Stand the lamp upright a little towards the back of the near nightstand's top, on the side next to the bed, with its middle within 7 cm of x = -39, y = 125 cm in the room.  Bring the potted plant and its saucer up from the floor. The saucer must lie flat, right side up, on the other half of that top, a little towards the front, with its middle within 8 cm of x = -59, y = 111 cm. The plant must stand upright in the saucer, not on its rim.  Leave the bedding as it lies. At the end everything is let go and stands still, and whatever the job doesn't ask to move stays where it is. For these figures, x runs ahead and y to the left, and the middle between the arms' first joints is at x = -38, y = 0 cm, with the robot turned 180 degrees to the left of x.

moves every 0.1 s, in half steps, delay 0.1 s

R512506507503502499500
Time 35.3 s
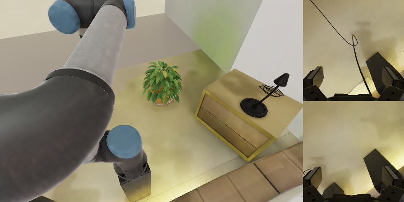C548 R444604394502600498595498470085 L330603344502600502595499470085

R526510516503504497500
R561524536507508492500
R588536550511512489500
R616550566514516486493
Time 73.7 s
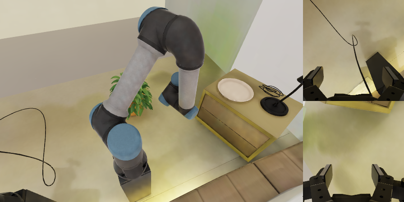C548 R559687452533576557460565435056 L330603344502600502595499470085

R336548521504470500506
R338554509503470497508
R338556503505470498500
R339562490504470500500
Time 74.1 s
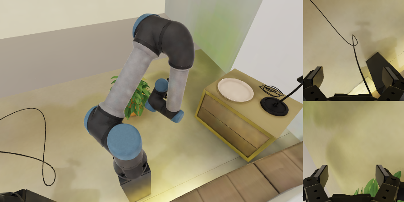C548 R530695457522573564474568432068 L330603344502600502595499470085

R341564485504470500500
R344570473503470499500
R347570470503470497500
R347572463504470500500
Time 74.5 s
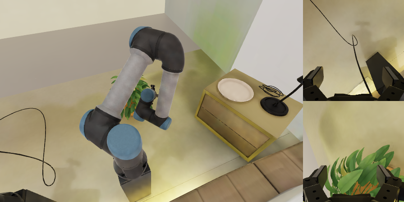C548 R499708454509570571490571431070 L330603344502600502595499470085

R349572464504470500500
R358578469504472500500
R367582477503474497500
R401592497503480499500
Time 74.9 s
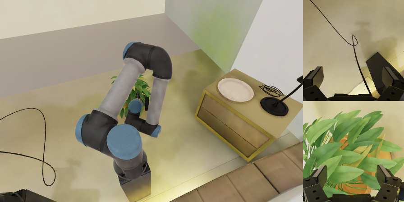C548 R475720449498568573501573432070 L330603344502600502595499470085

R427600511501486498500
R464582521500494500500
R479558516
R493526508
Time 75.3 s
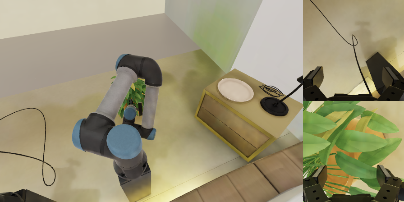C548 R461737451492567574509574434070 L330603344502600502595499470085

R494512500
R495502496
R497502497
R497502497
R497502497
R497502497
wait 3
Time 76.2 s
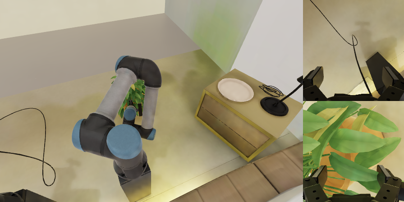C548 R460740451492567574509574433070 L330603344502600502595499470085

hold
R497510507
R494522517
R488542536
R486556548
R489552551
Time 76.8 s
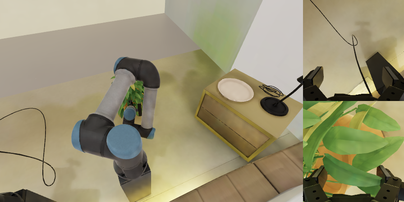C548 R459745455492567573509574433070 L330603344502600502595499470085

R493540542
R496526533
R497522525
R499512515500500500491
